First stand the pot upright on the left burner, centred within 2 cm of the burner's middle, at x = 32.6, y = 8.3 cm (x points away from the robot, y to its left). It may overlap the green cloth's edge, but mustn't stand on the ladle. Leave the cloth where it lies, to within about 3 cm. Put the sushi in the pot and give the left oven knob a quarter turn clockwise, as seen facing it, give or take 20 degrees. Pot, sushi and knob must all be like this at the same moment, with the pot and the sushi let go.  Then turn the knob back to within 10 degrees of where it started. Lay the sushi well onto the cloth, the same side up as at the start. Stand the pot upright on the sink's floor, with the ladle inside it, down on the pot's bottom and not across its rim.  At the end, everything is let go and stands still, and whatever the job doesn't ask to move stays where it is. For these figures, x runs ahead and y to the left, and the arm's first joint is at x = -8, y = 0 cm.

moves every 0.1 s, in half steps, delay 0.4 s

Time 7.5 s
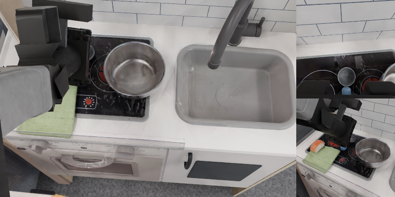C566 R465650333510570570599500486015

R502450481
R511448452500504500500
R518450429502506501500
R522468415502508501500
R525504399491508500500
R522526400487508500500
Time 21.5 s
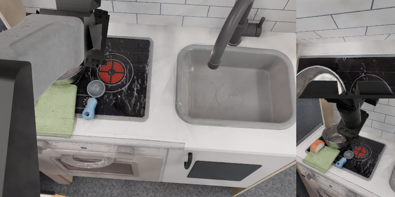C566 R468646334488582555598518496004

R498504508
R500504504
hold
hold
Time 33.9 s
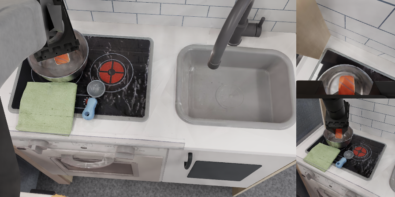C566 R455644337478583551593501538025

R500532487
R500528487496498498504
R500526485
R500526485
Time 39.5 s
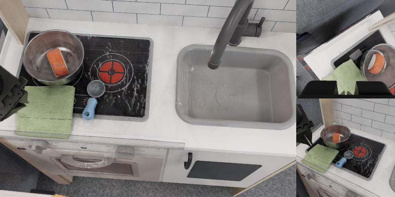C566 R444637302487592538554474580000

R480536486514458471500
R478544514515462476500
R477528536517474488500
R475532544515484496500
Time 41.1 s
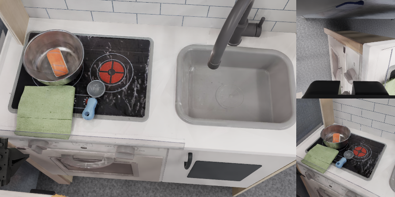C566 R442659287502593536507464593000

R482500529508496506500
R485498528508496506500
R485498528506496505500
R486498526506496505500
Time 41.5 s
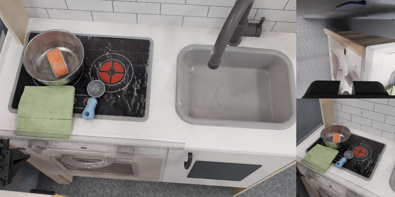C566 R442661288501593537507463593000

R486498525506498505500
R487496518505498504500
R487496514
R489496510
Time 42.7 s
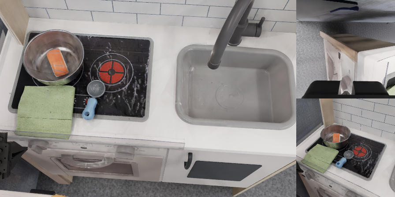C566 R440661292499591540506460591000

hold
R498506499
R497512501
R496514503
R497514505
R496512509
R498514510
R498512508
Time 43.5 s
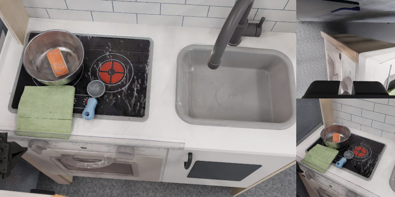C566 R440662291500592539505462592000

R499506506
R500502504
hold
hold
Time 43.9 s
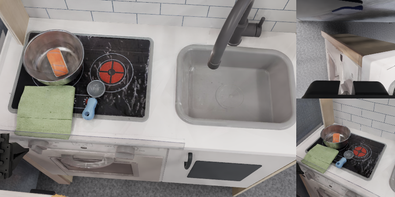C566 R440664292499592539506461592000

hold
R504502500
R504504497
R504504495
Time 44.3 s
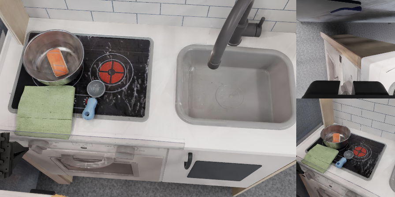C566 R439664293498592540506461592000

R505504494
R505504494
R506504492
R506504492
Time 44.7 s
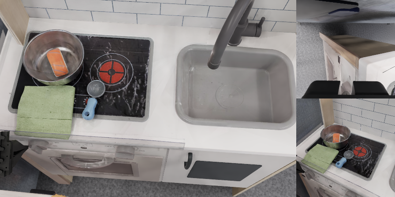C566 R439664293498591541506460591000

R505504494
R504502497
hold
hold
R507500499
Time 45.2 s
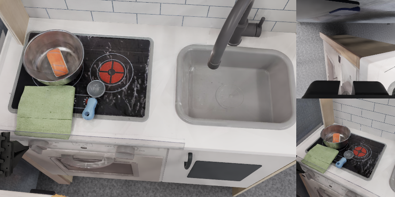C566 R440665293498592540506460592000

R514500498
R521498499
R520496500
R524492500
R529490498
R534490498
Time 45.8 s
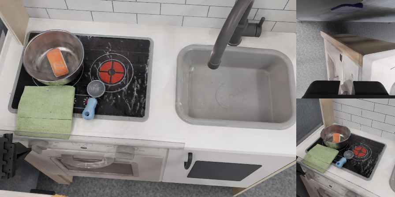C566 R441665292498592539506461592000

R538492498503504495500
R534492498502504492500
R529496498502504492500
R526498501502504492500
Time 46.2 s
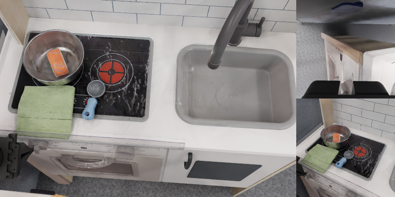C566 R443666292495592539506461592000

R522502501503502495500
R517506501503502495500
R514504502503502495500
R512502503503504495500
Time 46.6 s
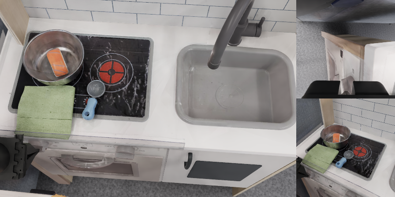C566 R444666292496592538506462592000

R510500502503504495500
R510498502503504495500
R510498502503504495500
R510498502502504496500
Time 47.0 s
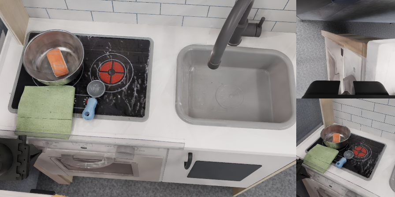C566 R445667292496592539506462592000

R508498502
R505498503
R504498502
hold
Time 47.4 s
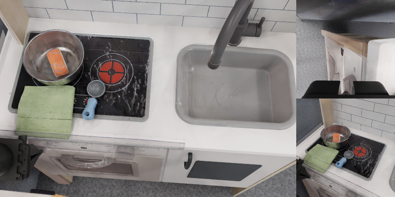C566 R446667292497592539505461592000

hold
hold
hold
R500490496
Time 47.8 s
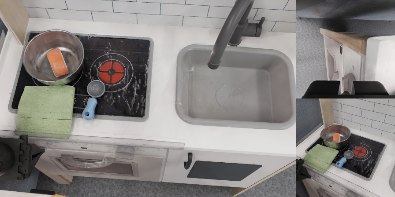C566 R447667292499592540506461592000

R500482491
R499474488
R495464487
R477470492501500494500
R466478493500500487500
R465484499500500487500
R470490508500502485500
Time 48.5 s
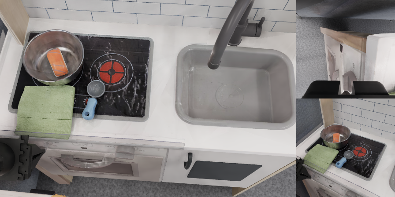C566 R447665292499592539506461592000

R481496507500504482500
R480500504498504481500
R478498505499504484500
R484494506501504489500
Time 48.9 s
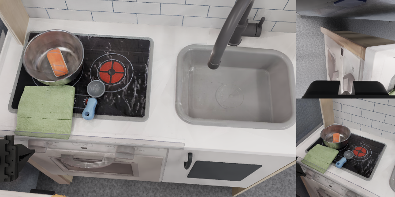C566 R443663291503592540502460592000

R489498504501502494500
R495504502
R494510504
R491508505
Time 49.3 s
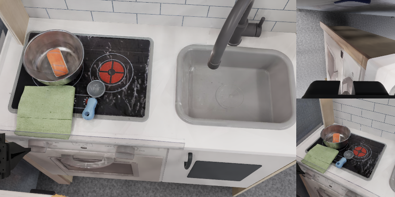C566 R440664292512591539500461592000

R488502507
R484498510505500504500
R484496510505500504500
R484496510505500504500
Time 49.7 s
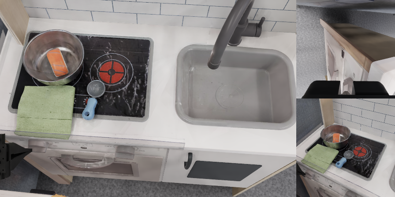C566 R442665291515592537499463593000

R484496510505500504500
R484496510505500504500
R487496509505500504500
R491498505
hold
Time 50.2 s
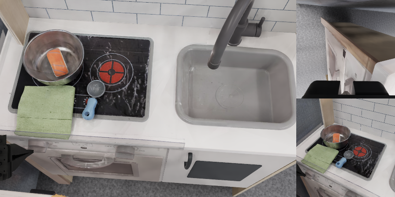C566 R441666292515592537499462593000

hold
hold
hold
R502506501
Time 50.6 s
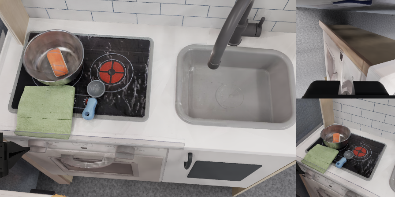C566 R440665293513591539500461592000

R502512501
R502518501
R502518501
R504518500
R504518500
R509518500
R512518497
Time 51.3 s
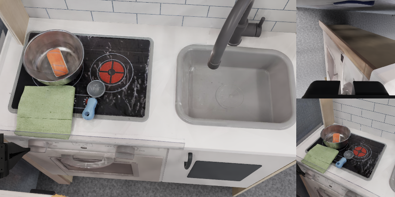C566 R440667293513591539500461592000

R515516496
R519514493
R525512489
R527512490
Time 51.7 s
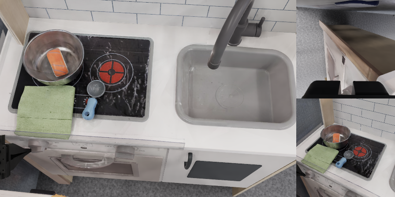C566 R439669293513591539500460592000

R527510490
R527510490495498496500
R527508490495498496500
R527508490495498496500
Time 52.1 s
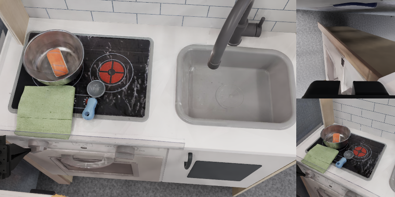C566 R439670293511591541501459591000

R527508490494498495500
R527508490494498493500
R525506489494498493500
R520502490497498492500
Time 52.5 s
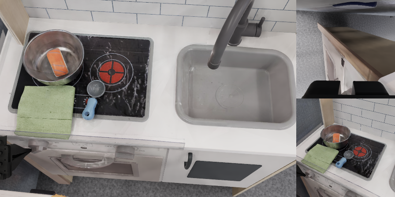C566 R439670293511591541501459591000

R518500491497500492500
R515500492496500494500
R512500493498502495500
R511500492498502495500
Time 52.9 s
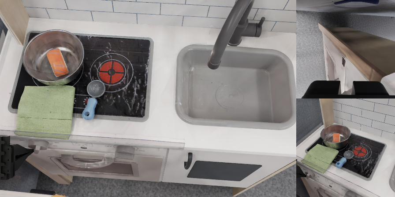C566 R440671293510591540500460592000

R509500491
R508500493
R508500493
R505500494
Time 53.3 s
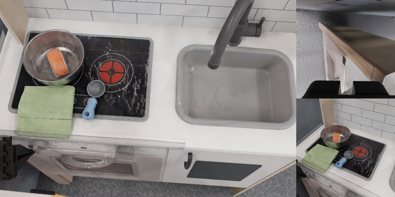C566 R441671293511591540500460592000

R505500494
R496498494
R489498495
R481498493499502502500
R473500496499502511500
R467492500499502517500
R463482503501502522500
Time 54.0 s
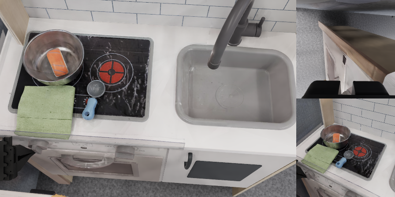C566 R441671292512591540499460591000

R463458503499502526500
R464434501500500529500
R470420499502500525500
R473420496501500522500
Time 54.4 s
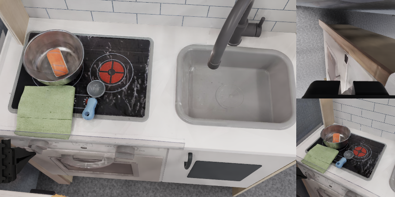C566 R441671292513591540499460592000

R475426493498498519500
R474426494496498518500
R467418500499508526500
R461412508503518537500
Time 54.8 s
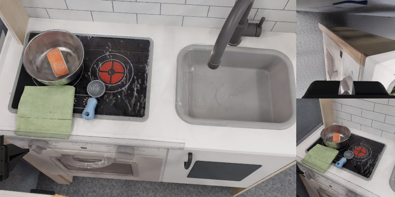C566 R442659290510591541501459591000

R461412522504528548514
R469416529504536553507
R478426543503538554510
R480432552504536557500
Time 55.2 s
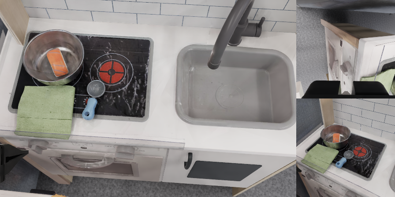C566 R444648288510592539507460591000

R479438563506536558515
R476440570509534557505
R473446582511532558511
R471452590512532559506
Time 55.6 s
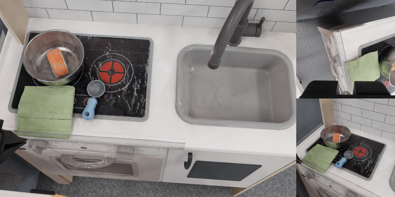C566 R448640291507592538531462587013

R473466596511532556509
R471478599511530556505
R470480603514530555509
R469476614519532555505
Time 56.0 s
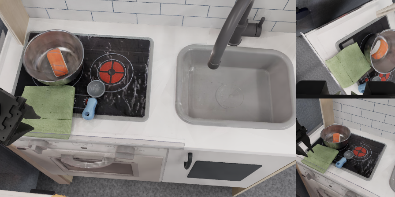C566 R453635300500593538559470575025

R467468619524530553508
R466464621527528550505
R465464612530522545500
R461464594529512538500
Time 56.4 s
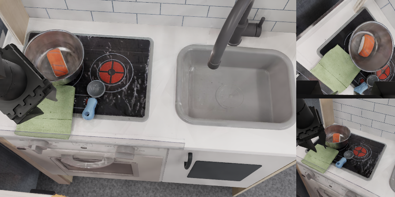C566 R457637306495594534575481563034

R461464588529510533506
R464462587528508531506
R469462591528508531500
R470460592529506529500
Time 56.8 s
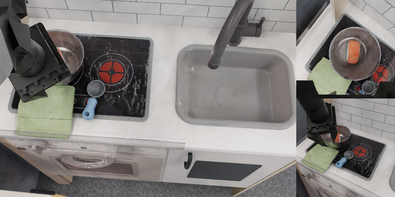C566 R458637314489592537587491548039

R470460588527506528500
R468460587528506526500
R471462586528506526500
R471462581528502524500
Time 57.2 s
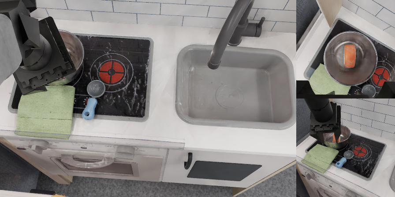C566 R458638317488592538590494543044

R470462574527500522500
R467460571528496520500
R467460571528496520500
R467460571528494520500
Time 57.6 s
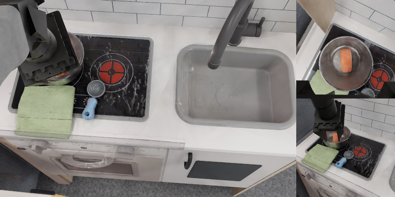C566 R458638320486591539593498537044

R467460571529494518500
R472464564526496516500
R480474548521496512500
R486486531512498508500
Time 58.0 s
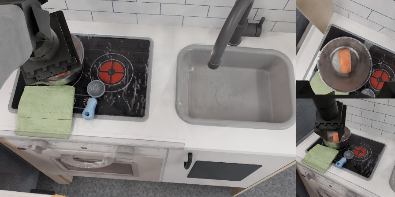C566 R458637321485590540593499537044

R493494515507498503500
R499498506
hold
hold
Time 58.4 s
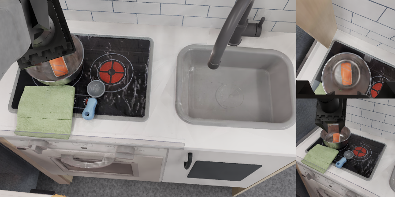C566 R454633328478585548592502538044

R504502497
R502502496
R502502496
R502502496
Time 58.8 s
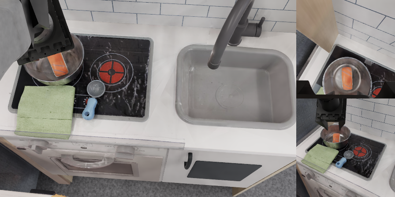C566 R454633329477584550592502539044

R502502496
R502502496
R502502496
R502502496
R502502496
R502502496
R502502496
R502502496
R500502496
R496522509498496499500
R493542521498492499500
R490560531498490499500
R490562535500488500500
R491542533504488500500
R490528531508490502500
R489520528508492502500
R490524522505492503500
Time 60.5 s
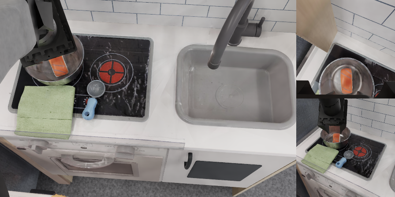C566 R454642331478586546592502540044

R491524514504492502500
R491522509503494504500
R489522508503494504500
R491528505501494503500
